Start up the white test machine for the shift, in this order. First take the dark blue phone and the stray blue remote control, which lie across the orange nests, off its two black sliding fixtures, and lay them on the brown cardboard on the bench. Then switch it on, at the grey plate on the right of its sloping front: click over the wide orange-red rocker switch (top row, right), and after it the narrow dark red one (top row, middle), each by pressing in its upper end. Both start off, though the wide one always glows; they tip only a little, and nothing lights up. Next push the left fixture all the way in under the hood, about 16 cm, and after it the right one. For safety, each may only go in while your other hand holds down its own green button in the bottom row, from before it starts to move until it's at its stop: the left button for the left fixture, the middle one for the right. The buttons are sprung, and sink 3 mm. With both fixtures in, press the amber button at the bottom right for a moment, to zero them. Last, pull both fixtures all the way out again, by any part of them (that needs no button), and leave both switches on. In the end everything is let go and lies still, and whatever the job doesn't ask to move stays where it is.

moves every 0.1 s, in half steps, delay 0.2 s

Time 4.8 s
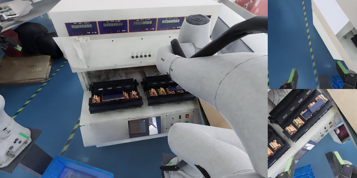C544 R558618388512594533588505453087e547545248 L328597429509587548599499483088e322555278

R439530519495514504500
R440530518495516504500
R439530519495516504500
R439528520496516506500
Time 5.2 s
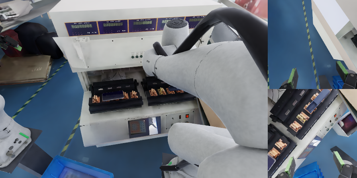C544 R545625391512595528582506443087e545540256 L328597429509587548599499483088e322555278

R440530518496516506500
R439530519495514504500
R439530519497514503500
R439530519497516503500
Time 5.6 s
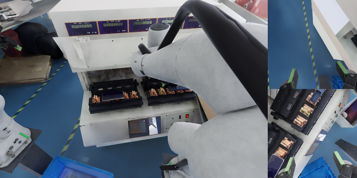C544 R532631394512597523574507433087e543536266 L328597429509587548599499483088e322555278

R439530519495516504500
R439530519495516504500
R439530520495514504500
R440532518495514504500
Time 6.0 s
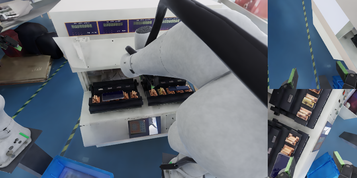C544 R519637398511598518566507425087e541533277 L328597429509587548599499483088e322555278

R439532519495516504500
R439530520497516503500
R439530520497514503500
R440530518495514504500
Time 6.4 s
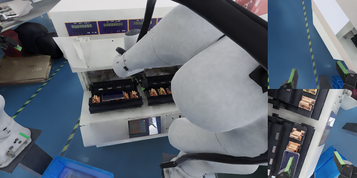C544 R507644401509599513556506418087e542530291 L328597429509587548599499483088e322555278

R439532520496516506500
R439530520496516506500
R439532519497514503500
R439530519495514504500
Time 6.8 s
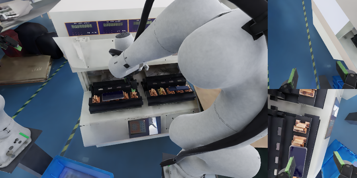C544 R494650404507599509546505412087e548531310 L328597429509587548599499483088e322555278

R439530519495516504500
R440526518496516501500
R444524515498514501500
R448526515496512501500
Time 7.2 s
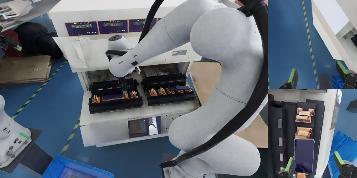C544 R481657407504600505536503407087e558537334 L328597429509587548599499483088e322555278

R461522515497510503500
R466518513496508501500
R472512510498506501500
R475512507498506501500
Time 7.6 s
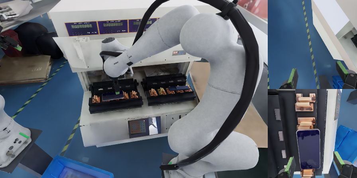C544 R471662410502600502527501404087e556543344 L328597429509587548599499483088e322555278

R479510508
R483510506500504500500
R485508506500504500500
R486508503498504501500
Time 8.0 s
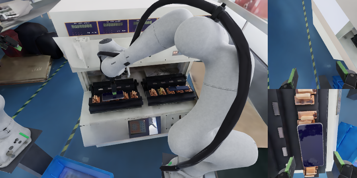C544 R466664411501600501524500403087e554547348 L328597429509587548599499483088e322555278

R487506505
R487506505500502500500
R486506503500504500500
R488508502
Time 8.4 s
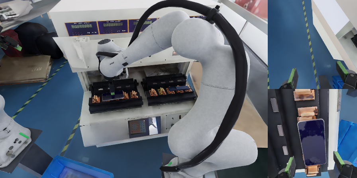C544 R464665412501600500521500402087e552549350 L328597429509587548599499483088e322555278

R493506505
R497502503
hold
hold
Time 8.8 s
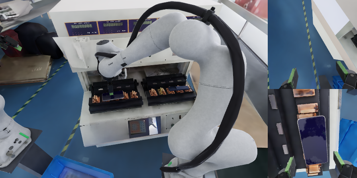C544 R462667412501600500520500402087e551550351 L328597429509587548599499483088e322555278

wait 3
R499516498
R498532494
R495550493
R496554495
R499546498
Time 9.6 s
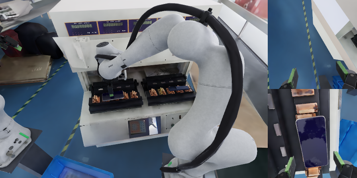C544 R462671411501600500520499402087e550551352 L328597429509587548599499483088e322555278

R498538501
R499522503
R498514501
R498506501
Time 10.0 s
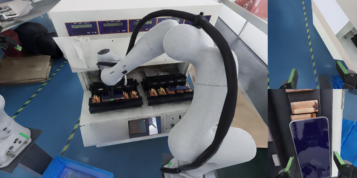C544 R462679411501600500520499402087e548555355 L328597429509587548599499483088e322555278

R498508501
R498508501
R499508503
R498504501501498502460
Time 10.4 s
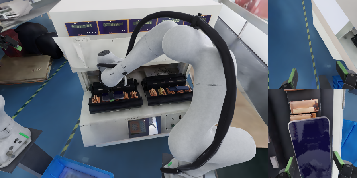C544 R462681411501600500520500402087e548555356 L328597429509587548599499483088e322555278

R498504501501498502460
R498502501499500503460
R500502500498500501460
R498502501498500501460
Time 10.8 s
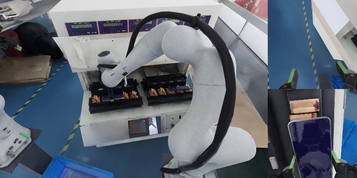C544 R461682411501600500520500402074e548556356 L328597429509587548599499483088e322555278

R500502500500500500460
R500502500500500500460
hold
hold
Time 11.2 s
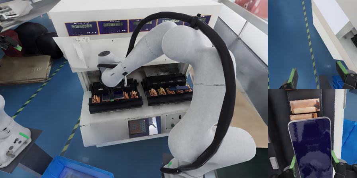C544 R461682411501600500520500402073e548555356 L328597429509587548599499483087e322555278

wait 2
R499486498
R499472498
R500444500
R502426499
R504450499
R504484499
R502504499
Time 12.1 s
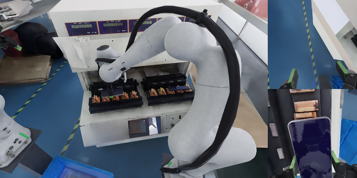C544 R461672411501600500520500402073e549552352 L328597429509587548599499483087e322555278

R500498504
R500492500
R501496497
R502498499
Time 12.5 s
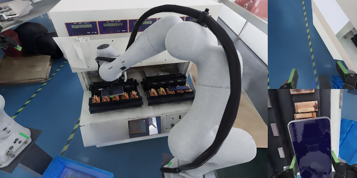C544 R461672411500600500520500402073e549551352 L328597429509587548599499483087e322555278

hold
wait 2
R520500501
R539500502
R562498505
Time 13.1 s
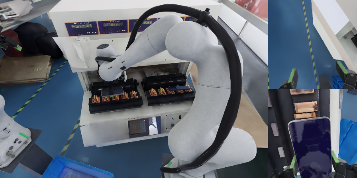C544 R462671411501600500520500402073e550550351 L328597429509587548599499483087e322555278

R567498503
R554500501
R554500501
R558500502
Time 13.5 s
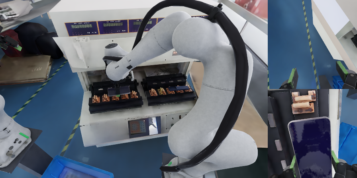C544 R474671412501600500520500402073e554546348 L328597429509587548599499483087e322555278

R556498503
R554498501
R558498500
R557498504
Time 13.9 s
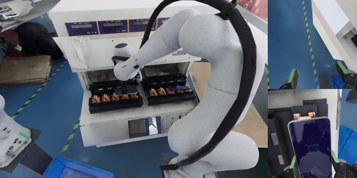C544 R486671413501600500520500402073e558543343 L328597429509587548599499483087e322555278

R556500503501502502490
R556500501
R556498503
R555498505
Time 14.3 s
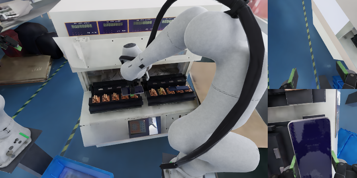C544 R498671414501600500519499402073e561540339 L328597429509587548599499483087e322555278

R556500503
R555498505
R555498503
R556498503
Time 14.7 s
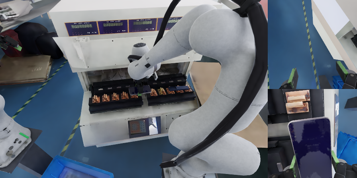C544 R511671415501600500519499402073e563537334 L328597429509587548599499483087e322555278

R557498504
R555500505
R557500504
R559498504
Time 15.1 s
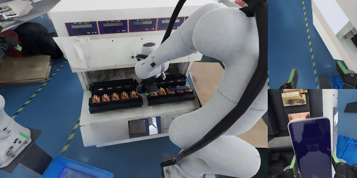C544 R523671416501600500519499402073e564535330 L328597429509587548599499483087e322555278

R557500504
R557500504
R556498507
R555500505
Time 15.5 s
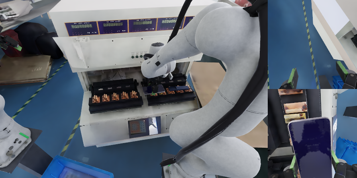C544 R535671416501600500519499402073e566534328 L328597429509587548599499483087e322555278

R559500504
R559498504
R556498507
R555498505500502500490
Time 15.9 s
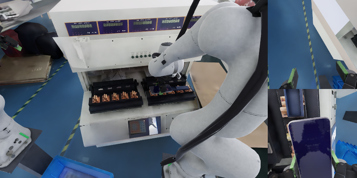C544 R548671417501600500519499402073e567534326 L328597429509587548599499483087e322555278

R557498504
R557500504
R558498506
R558498506
